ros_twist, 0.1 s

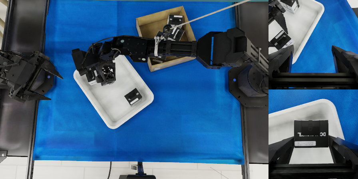R 6 179 90, -19 48 -86, 93 37 1, 58. L -81 283 225, -28 -64 -72, -91 40 0, 70. Camera -199 18 877, 18 1 -98, 3 -100 -1

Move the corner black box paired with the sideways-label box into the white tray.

right_twist: {linear: {x: 0.002, y: -0.002, z: -0.040}, angular: {x: 0.00, y: 0.00, z: 0.00}}
right_gripper: {position: 0.054}
left_twist: {linear: {x: 0.000, y: 0.000, z: 0.000}, angular: {x: 0.00, y: 0.00, z: 0.00}}
left_gripper: {position: 0.070}
